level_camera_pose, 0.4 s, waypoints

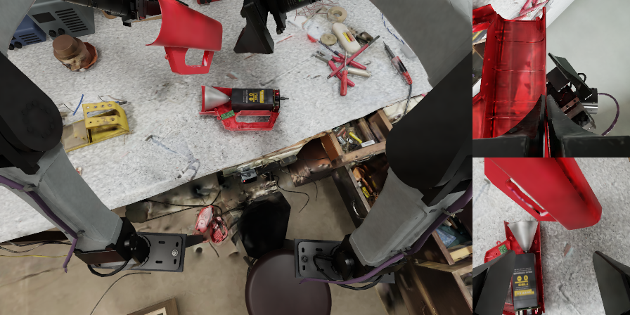R 6 341 382, -88 46 14, 14 -3 99, 86. L -114 318 409, 80 53 29, 14 -63 76, 2. Camera 543, -2 95 31, 100 2 0
R501585345412546514514497599086 L472580352580553529514437576002

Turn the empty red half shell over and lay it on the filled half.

R483584347411545509491463592087 L459578343586541530477479595000
